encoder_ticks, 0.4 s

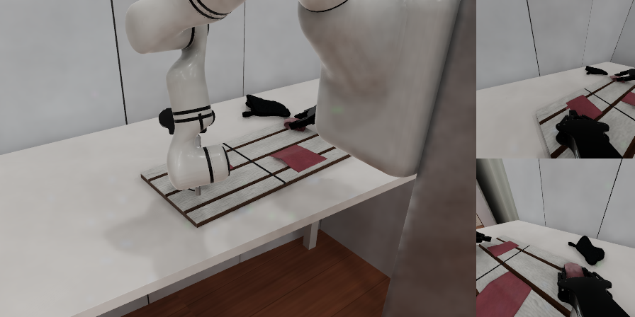R joints 49 100 -65 48 -49 -68 19, 429 -241 30, 72 44 -53, 52 -85 0, 48. L joints -60 -111 53 -76 28 81 9, 382 135 50, 77 -38 -50, -46 -88 -5, 0. Camera -374 581 576, 68 -53 -51, -60 -80 1
2606,3185,1312,2590,1492,1273,2264,48,1360,789,2647,1178,2366,2970,2149,0

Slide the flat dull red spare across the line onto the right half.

2606,3185,1312,2590,1492,1273,2264,41,1390,793,2619,1200,2352,2957,2159,0
